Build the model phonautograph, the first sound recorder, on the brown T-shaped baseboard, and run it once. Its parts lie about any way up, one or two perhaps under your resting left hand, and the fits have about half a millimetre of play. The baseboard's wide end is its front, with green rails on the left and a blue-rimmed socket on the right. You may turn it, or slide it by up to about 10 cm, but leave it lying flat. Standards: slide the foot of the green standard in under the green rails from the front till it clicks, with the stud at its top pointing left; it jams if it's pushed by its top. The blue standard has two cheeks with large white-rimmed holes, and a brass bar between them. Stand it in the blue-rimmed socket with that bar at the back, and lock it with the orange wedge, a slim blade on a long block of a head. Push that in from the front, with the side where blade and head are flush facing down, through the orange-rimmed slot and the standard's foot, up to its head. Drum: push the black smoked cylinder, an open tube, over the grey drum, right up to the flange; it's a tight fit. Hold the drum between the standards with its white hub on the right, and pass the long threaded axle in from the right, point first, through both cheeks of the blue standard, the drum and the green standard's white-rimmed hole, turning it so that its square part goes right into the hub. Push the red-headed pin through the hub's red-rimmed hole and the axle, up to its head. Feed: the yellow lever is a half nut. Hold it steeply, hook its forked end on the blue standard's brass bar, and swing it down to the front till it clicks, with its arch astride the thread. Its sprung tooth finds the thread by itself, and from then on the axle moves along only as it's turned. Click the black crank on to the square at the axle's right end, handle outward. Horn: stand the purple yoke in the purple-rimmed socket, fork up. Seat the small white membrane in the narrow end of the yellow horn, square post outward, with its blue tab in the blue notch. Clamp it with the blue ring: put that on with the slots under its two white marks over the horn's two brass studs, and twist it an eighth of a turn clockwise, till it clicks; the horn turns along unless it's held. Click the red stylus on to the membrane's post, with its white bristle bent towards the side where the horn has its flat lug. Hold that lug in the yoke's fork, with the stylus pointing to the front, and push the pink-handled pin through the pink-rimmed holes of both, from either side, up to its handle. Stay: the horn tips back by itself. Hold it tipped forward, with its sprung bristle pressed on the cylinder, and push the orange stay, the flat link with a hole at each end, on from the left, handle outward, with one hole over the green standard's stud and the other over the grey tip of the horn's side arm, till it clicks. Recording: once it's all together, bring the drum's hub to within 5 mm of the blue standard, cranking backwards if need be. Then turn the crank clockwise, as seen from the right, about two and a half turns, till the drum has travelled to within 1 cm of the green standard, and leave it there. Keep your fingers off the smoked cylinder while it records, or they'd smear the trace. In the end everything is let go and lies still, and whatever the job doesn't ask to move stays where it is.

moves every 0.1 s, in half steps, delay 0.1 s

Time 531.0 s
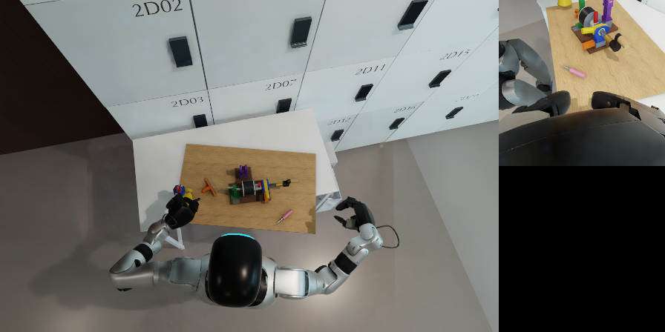C569 R583756305421558521530506595021e567748250 L446769320483567572597500523012e420725256

R500500500500500500505 L477414515496476467491
R500500500500500500505 L478432518493470465491
R500500500500500500505 L480446519493468465491
R500500500500500500505 L482460518493468465491
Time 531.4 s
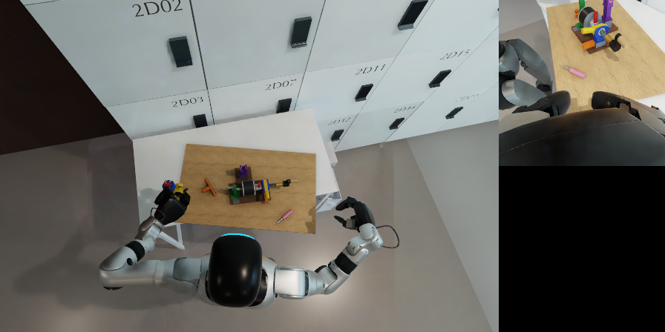C569 R583756305421558521530506595021e567748250 L441758321485574565592487536012e419712257

R500500500500500500505 L481468515493468465491
R500500500500500500505 L481474515493468468491
R500500500500500500505 L481478515493468468491
R500500500500500500505 L483482512493468468491
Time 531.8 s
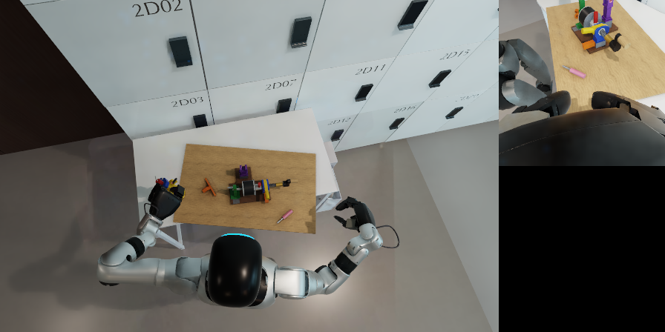C569 R583756305421558521530506595021e567748250 L438754322489582556580474554012e420705260

R500500500500500500505 L482486509493466468491
R500500500500500500505 L482488509495466469491
R500500500500500500505 L480492508495466469491
R500500500500500500505 L483494507494466471491
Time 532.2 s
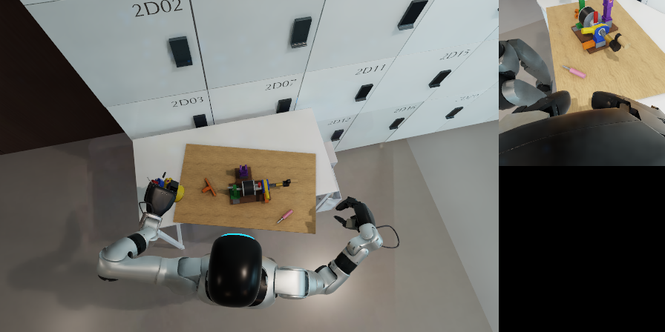C569 R583756305421557521530506595021e567748250 L436753323495587549561464570012e421702262

R500500500500500500505 L485496504494468471491
R500500500500500500505 L486500502493468468491
R500500500500500500505 L486500502494468471491
R500500500500500500505 L487506498493468468491
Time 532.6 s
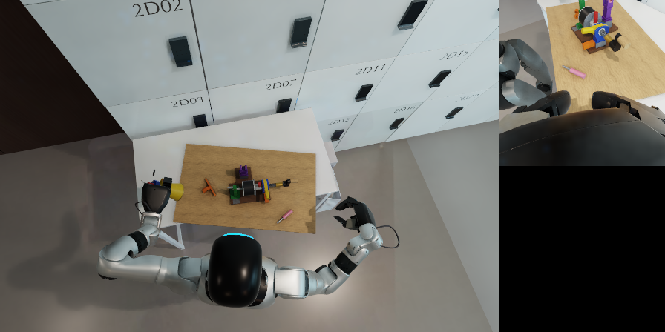C569 R583756305421557521530506595022e567748250 L434753323503589545538458582012e422701263

R500500500500500500505 L488506497493468470491
R500500500500500500505 L487504498494468471491
R500500500500500500505 L489502499497468470491
R500500500500500500505 L489502499497468470491
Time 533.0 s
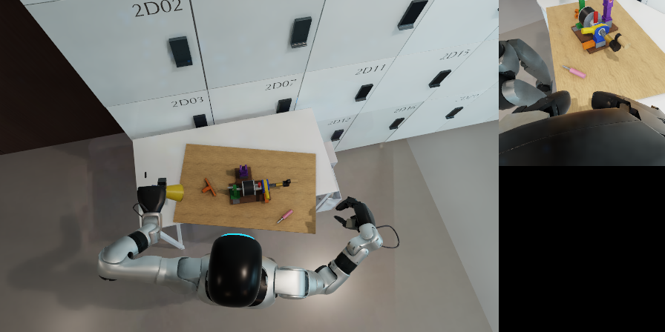C569 R583756305421557521530506595022e567748250 L433755322513591540513458590012e421702262

R500500500500500500505 L491502500497468470491
R500500500500500500505 L493502501497468470491
R500500500500500500505 L494502499497468470491
R500500500500500500505 L493500501497480483491e501496503
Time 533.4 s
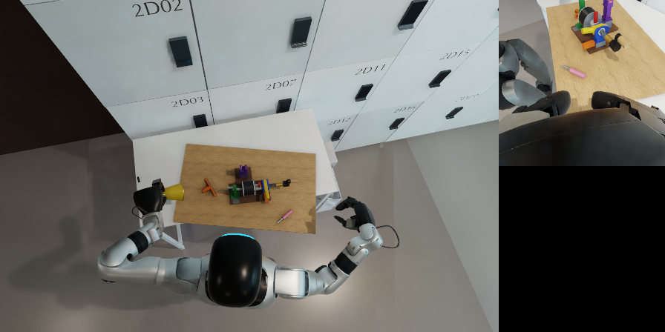C569 R583756305421557521530506595022e567748250 L433757321523588540487462591012e421704261

R500500500500500500505 L494496504501490494491e503492504
R500500500500500500505 L493498501
R500500500500500500505 L492502498
R500500500500500500505 L494496504
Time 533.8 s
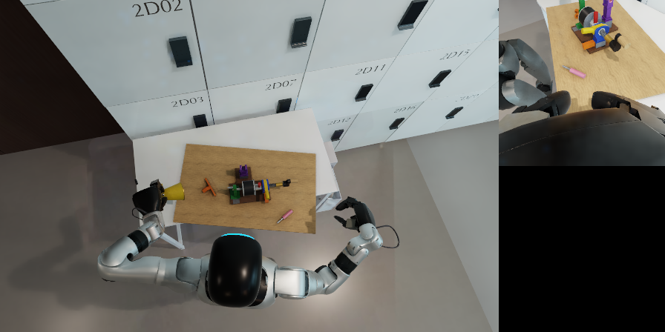C569 R583756305421557521530506595022e567748250 L433757320527588540479464591012e421704262

R500500500500500500505 L493494505
R500500500500500500505 L494496504
R500500500500500500505 L496496503
R500500500500500500505
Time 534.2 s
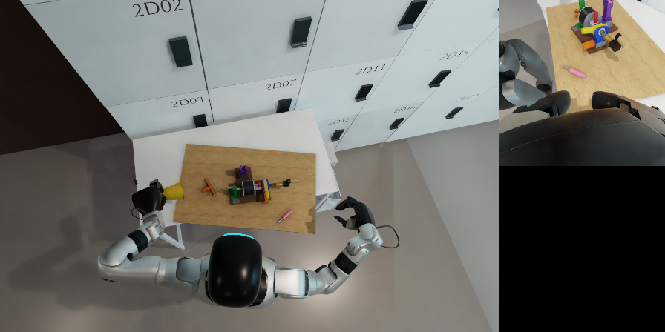C569 R583756305421557521530506595022e567748250 L432757321526587541479463591012e421703262

R500500500500500500505
R500500500500500500505 L499504497498490490491
R500500500500500500505 L498508495495480478491
R500500500500500500505 L497510492493470468491
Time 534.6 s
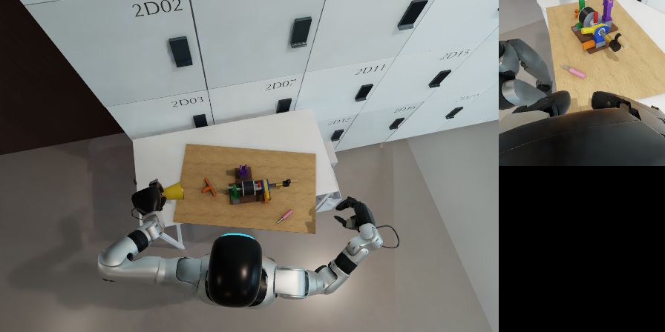C569 R583756305421557521530506595022e567748250 L432757320527587541476464590012e421704262

R500500500500500500505 L499508493494468466491
R500500500500500500505 L502508492493468463491
R500500500500500500505 L503510490493470463491e503492504
R500500500500500500505 L504510491493470463491
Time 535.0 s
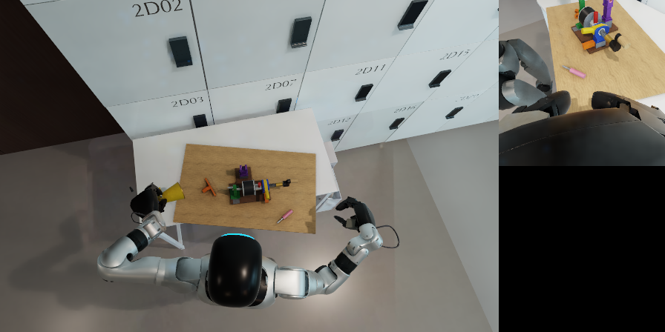C569 R583756305421557521530506595022e567748250 L432759318535583543454475585012e420704261

R500500500500500500505 L505508494495468464491
R500500500500500500505 L506508492493468463491
R500500500500500500505 L505510489493468463491e505484507
R500500500500500500505 L509510491493470463491
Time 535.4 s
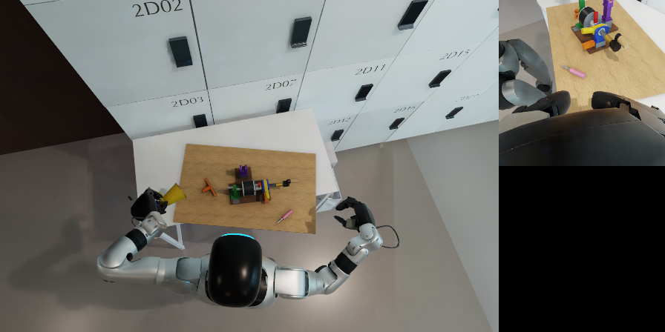C569 R583756305421557521530506595022e567748250 L432761317543577547435490576012e421704261

R500500500500500500505 L510512489493468461491
R500500500500500500505 L508518484490468462491e505492504
R500500500500500500505 L510516485490470462491
R500500500500500500505 L512516486490470462491
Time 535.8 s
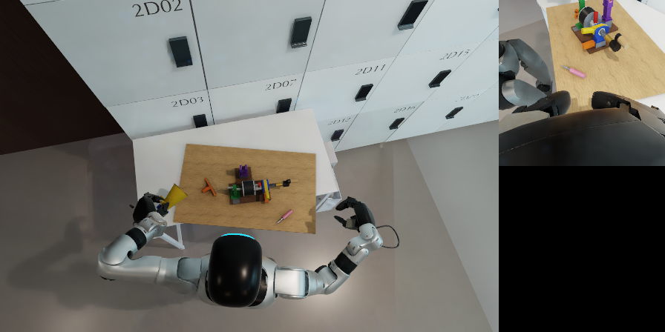C569 R583756305421557521530506595022e567748250 L434763315549570552423507563012e421702262

R500500500500500500505 L512518486488470461491
R500500500500500500505 L514522485486470460491
R500500500500500500505 L517526484486470460491
R500500500500500500505 L523532485482474464491e486562480
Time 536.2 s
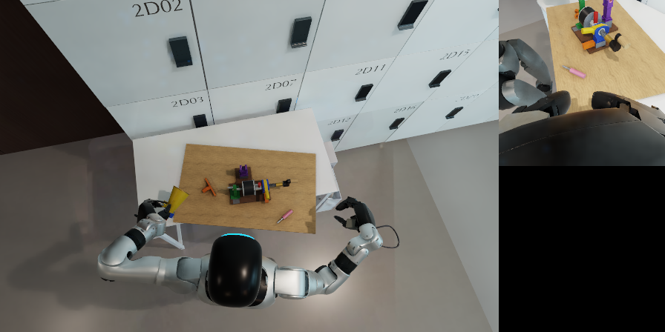C569 R583756305421557521530506595022e567748250 L435766313554562557417529548012e421705261

R500500500500500500505 L526536488480478468491e488606470
R500500500500500500505 L525540490479488479491
R500500500500500500505 L520534492482496491491
R500500500500500500505 L512522495487500498491
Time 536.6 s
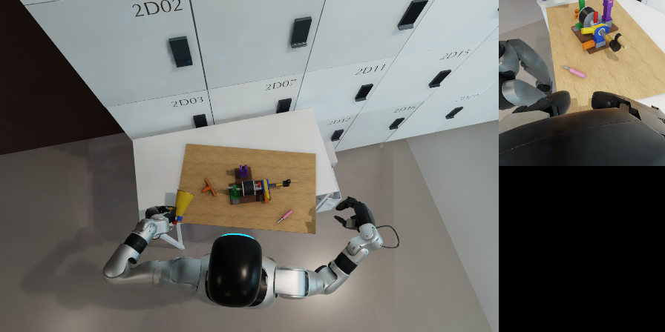C569 R583756305421557521530506595022e567748250 L440772312557557559418547534012e419720257

R500500500500500500505 L512528488489500495491
R500500500500500500505 L505522494495500497491
R500500500500500500505 L506520496
R500500500500500500505 L505512498e507524495
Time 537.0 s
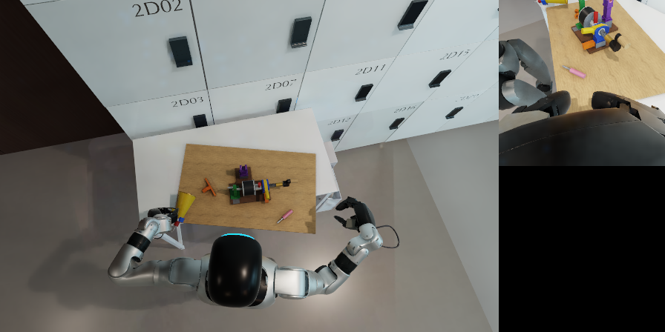C569 R583756305421557521530506595022e567748250 L441776311557560556418549531012e420726258

R500500500500500500505 L505512498e507526495
R500500500500500500505 L504510500
R500500500500500500505 L500512500
R500500500500500500505 L504514500
